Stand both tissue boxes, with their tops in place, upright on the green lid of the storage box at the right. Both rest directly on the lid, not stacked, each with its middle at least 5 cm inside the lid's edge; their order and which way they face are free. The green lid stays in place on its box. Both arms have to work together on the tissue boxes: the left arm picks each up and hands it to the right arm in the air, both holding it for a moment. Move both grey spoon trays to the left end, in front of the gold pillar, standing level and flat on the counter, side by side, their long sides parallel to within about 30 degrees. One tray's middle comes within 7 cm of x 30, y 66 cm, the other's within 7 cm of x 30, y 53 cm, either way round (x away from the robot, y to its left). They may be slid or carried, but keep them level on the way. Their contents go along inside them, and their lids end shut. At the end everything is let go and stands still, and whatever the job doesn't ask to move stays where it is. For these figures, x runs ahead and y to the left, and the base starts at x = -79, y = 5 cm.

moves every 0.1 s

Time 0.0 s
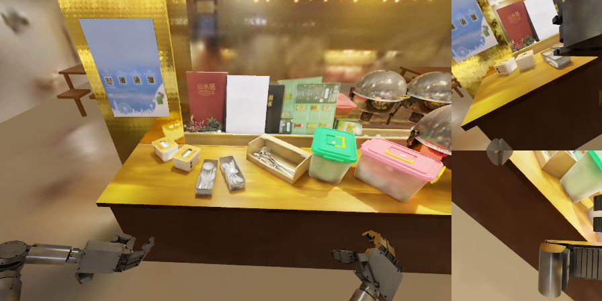C536 R612674337485573567402496482124e604635234 L401675349469544584595510530129e385631259 E500536

R496497502500499500460 L496497499499498498460 B500500498
R493494504500498500460 L493493499499497496460
R484487507500496500500 L486487497497494490495
R477481510500494501491 L479482495495492486485
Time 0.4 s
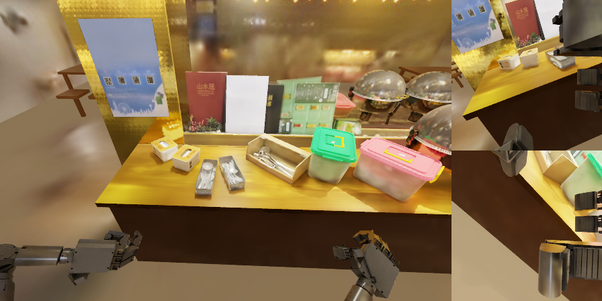C536 R607670339482573566402495479079e604635234 L397672347468552579593502537070e384631260 E500536

R467473515501492501490 L470475494493489482500
R460467517501491501500 L463470492491486478500
R456464518501490501500 L460467491491484476500
R455463519501489501500 L459467491491483475500e479495499
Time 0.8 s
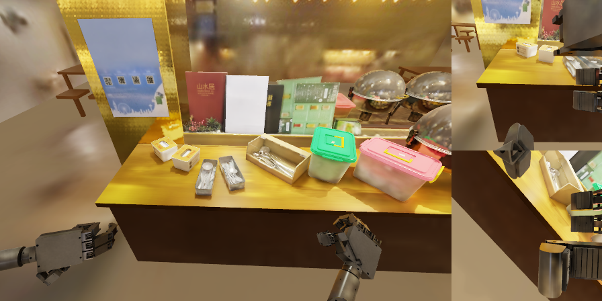C536 R589656346473573563406495466069e602636237 L381660343473574562579480558069e378629262 E500536

R455463520501489501500 L460467492492483476500e478495495
R454463520501490501500 L460467492492484476500
R454462520501490501500 L469470498490484478500
R454462520501489501500 L477473505490484482500
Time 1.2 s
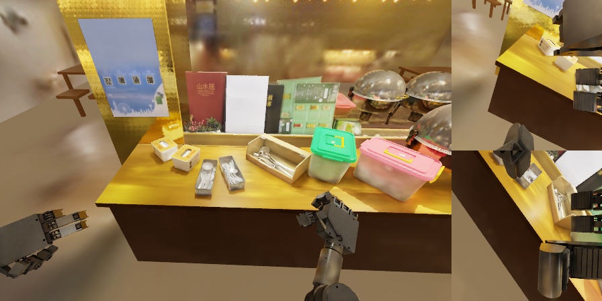C536 R570640354463572559413495452069e596635244 L366648340488590543552469579069e373627263 E500536

R454463520500489501500e476497515 L491475518489483486500e508504498
R454463520500489501500e472496514 L502477527488483488500e514506497
R453462519501489502500 L516479538486483491500
R453462519501490502500 L525482547484483493500
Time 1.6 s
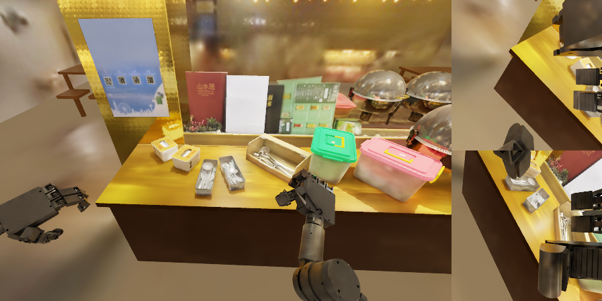C536 R550624362454572552421494439069e586633252 L369639353497598520525481595069e381628265 E500536

R453462520501490501500 L529481552483483494500
R454463520501489501500 L530480553482482494500e526491527
R453463520500489502500e470484521 L529480551483483495500e523486529
R453462520500490502500e468481521 L527481548485484496500
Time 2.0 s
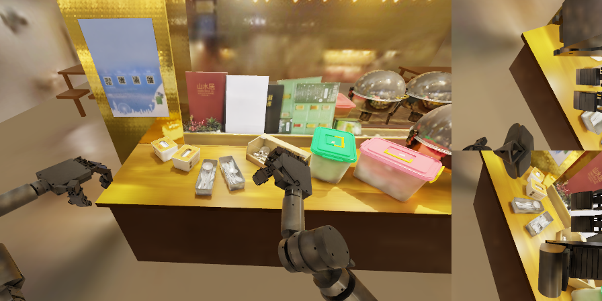C536 R530608371445571545432493427069e575627263 L382632373506599492499508600069e392624277 E500536

R453462519501489502500 L521484539488487497500
R453463519501489501500 L517487532490489498500
R455464519500490501500 L511490521494493499500
R455464519500490501500 L507493513497496500500
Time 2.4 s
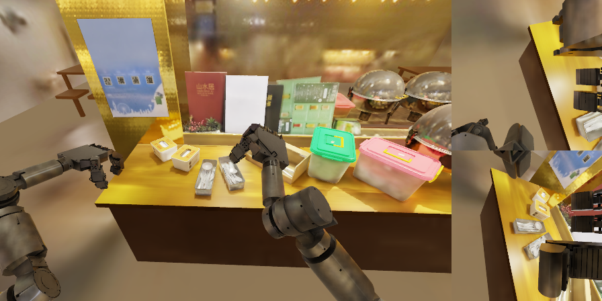C536 R510592379438570536444493418070e566616275 L389628384512597480486521597069e399617287 E500536

R463469516501491501500 L503496507
R470475513501493501500e499473530 L501498503
R480484509500496501500e505479526 L500498501
R489491507500498500500
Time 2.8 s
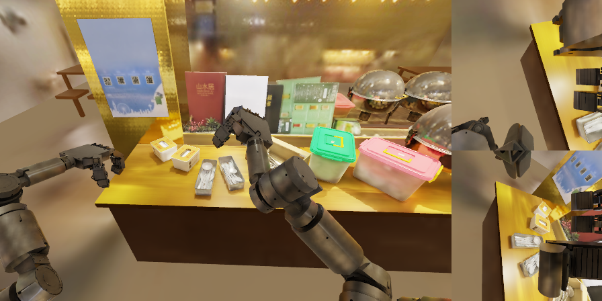C536 R498582383435569531451494413070e563606284 L389628385512597479485523596069e400616288 E500536

R496497504
hold
R501501501
hold
R501502501
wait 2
B505502499
B509504498
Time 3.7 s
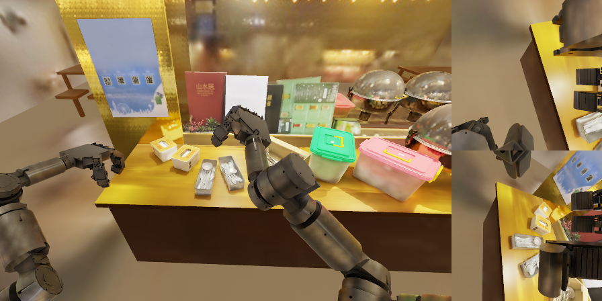C536 R498582384434569531452493413070e563605285 L389627385512597479485523596070e400616288 E500536

B513506497
B517508496
B518509496
B518509496
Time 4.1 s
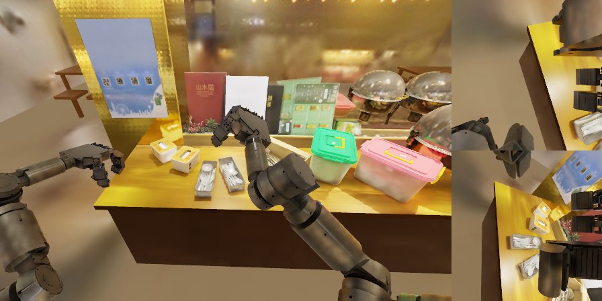C536 R498582384434569531452493413070e563605285 L389627385512597479485523596070e400616288 E500536

B518509496
B518509495
B518509495
B518509495
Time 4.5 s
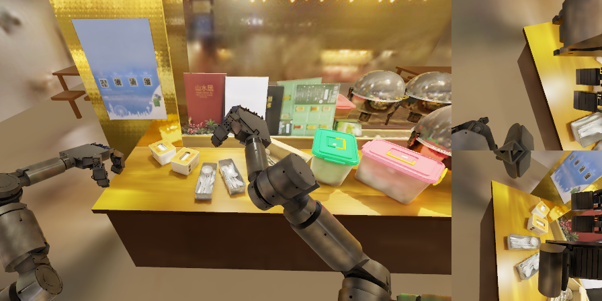C536 R498582384434569531452493413070e563605285 L389627385512597479485523596070e400616288 E500536

B518509495
B518509495
B518509495
B518509495
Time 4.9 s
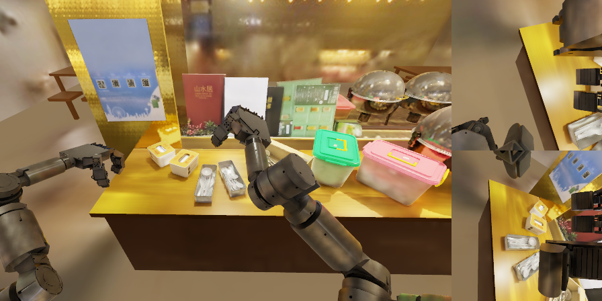C536 R498582384434569531452493413070e563605285 L389627385512597479485523596070e400616288 E500536

B518509496
B518509496
B518508496
B518508495
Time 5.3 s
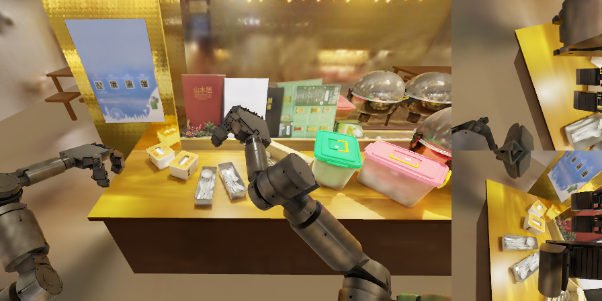C536 R498582384434569531452493413070e563605285 L389627385512597479485523596070e400616288 E500536

B518508495
B518509495
B518509495
B518509495
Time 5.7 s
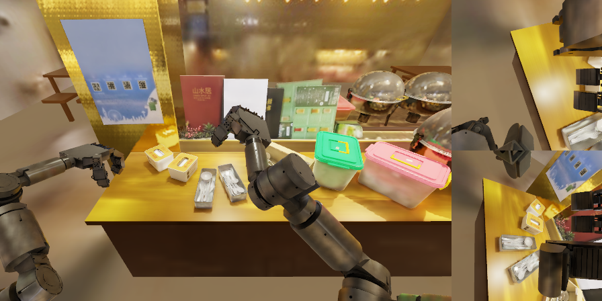C536 R498582384434569531452493413070e563605285 L389627385512597479485523596070e400616288 E500536

B518509495
B518509495
B518509495
B518509495
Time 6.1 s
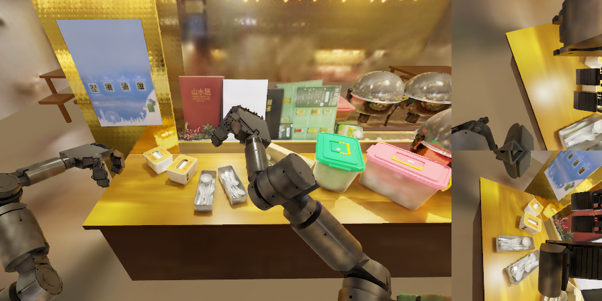C536 R498582384434569531452493413070e563605285 L389627385512597479485523596070e400616288 E500536

B518509496
B518509496
B518509495
B518509495
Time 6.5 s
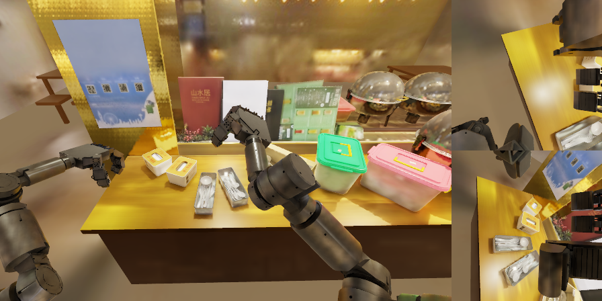C536 R498582384434569531452493413070e563605285 L389627385512597479485523596070e400616288 E500536

B519509495
B519509495
B518509495
B518509495
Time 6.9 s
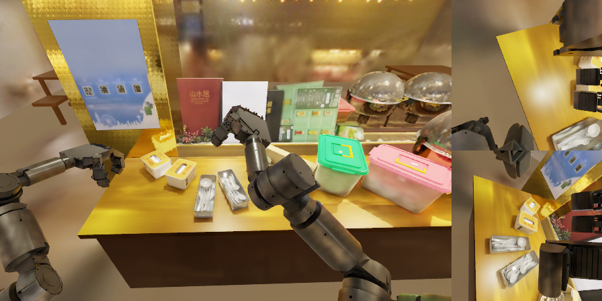C536 R498582384434569531452493413070e563605285 L389627385512597479485523596070e400616288 E500536

B518509496
B518509496
B518509495
B518509495
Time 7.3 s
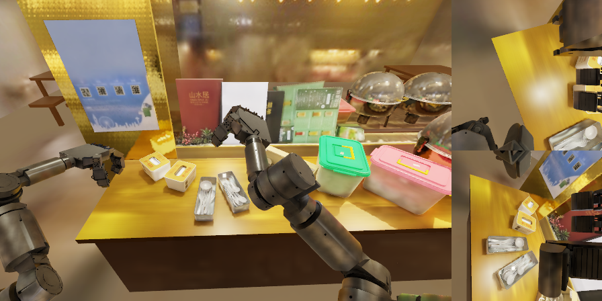C536 R498582384434569531452493413070e563605285 L389627385512597479485523596070e400616288 E500536

B518509495
B518508495
B518508495
B518509496
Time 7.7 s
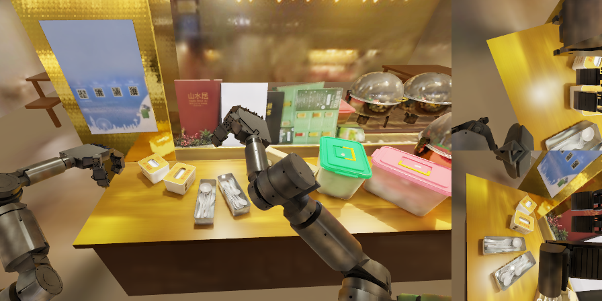C536 R498582384434569531452493413070e563605285 L389627385512597479485523596070e400616288 E500536

B518509495
B518509495
B518509495
B518509495
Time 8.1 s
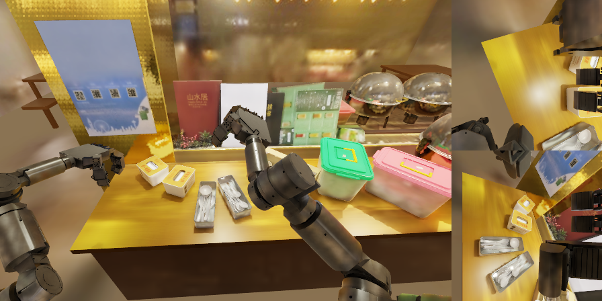C536 R498582384434569531452493413070e563605285 L389627385512597479485523596070e400616288 E500536

B518509496
B518509496
B518509496
B518509495
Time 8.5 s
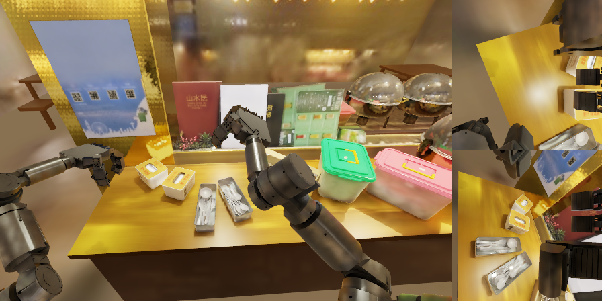C536 R498582384434569531452493413070e563605285 L389627385512597479485523596070e400616288 E500536

B518509495
B518509495
B518509495
B518509495
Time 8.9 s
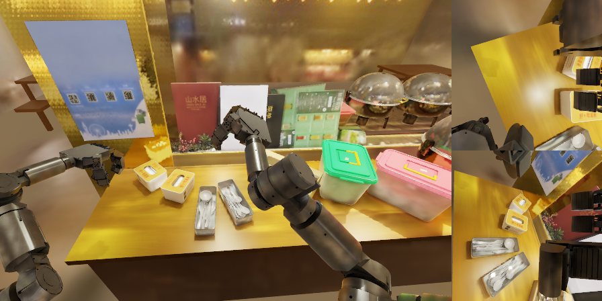C536 R498582384434569531452493413070e563605285 L389627385512597479485523596070e400616288 E500536

B518509495
B518509496
B518509496
B518509496
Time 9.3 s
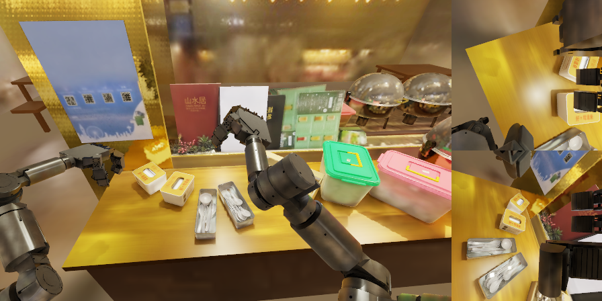C536 R498582384434569531452493413070e563605285 L389627385512597479485523596070e400616288 E500536

B518509495
B518509495
B518509495
B518509495
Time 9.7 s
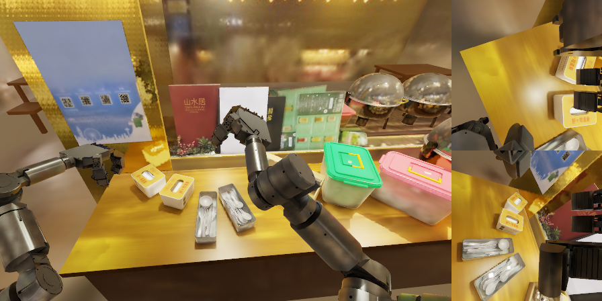C536 R498582384434569531452493413070e563605285 L389627385512597479485523596070e400616288 E500536

B518509495
B518508495
B518508496
B518509495
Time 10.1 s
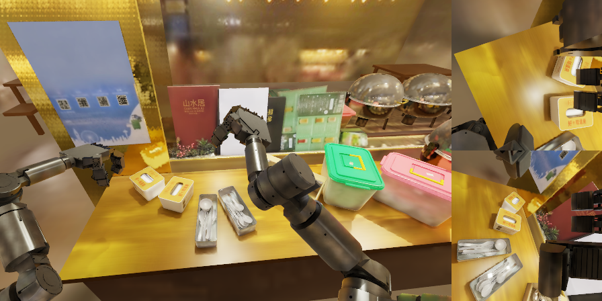C536 R498582384434569531452493413070e563605285 L389627385512597479485523596070e400616288 E500536

B518509495
B518509496
B518509495
B518509495
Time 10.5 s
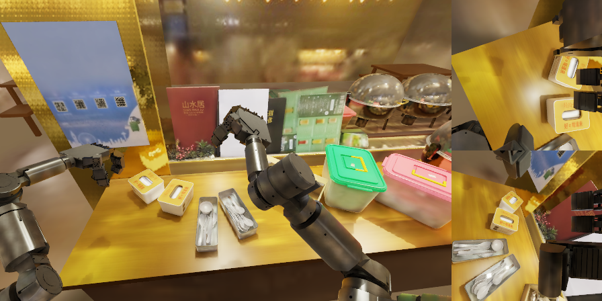C536 R498582384434569531452493413070e563605285 L389627385512597479485523596070e400616288 E500536

B518509495
B518509495
B518509495
B518509496
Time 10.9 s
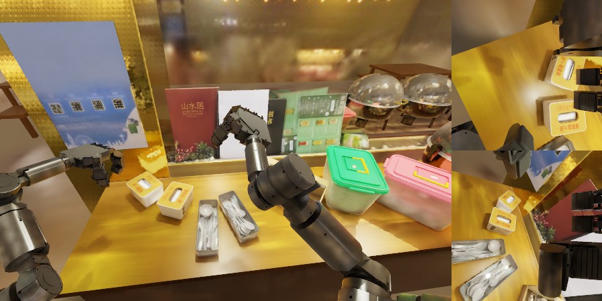C536 R498582384434569531452493413070e563605285 L389627385512597479485523596070e400616288 E500536

B518509496
B518509495
B518509495
B518509495
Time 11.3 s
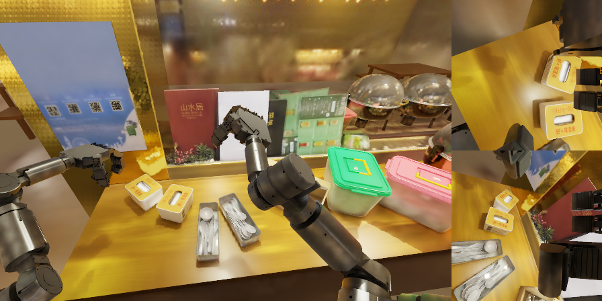C536 R498582384434569531452493413070e563605285 L389627385512597479485523596070e400616288 E500536

B518509495
B518509495
B518509495
B518509496
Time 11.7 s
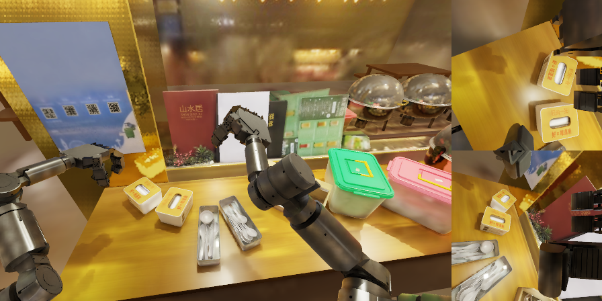C536 R498582384434569531452493413070e563605285 L389627385512597479485523596070e400616288 E500536

B518509496
B518509495
B518509495
B518509495
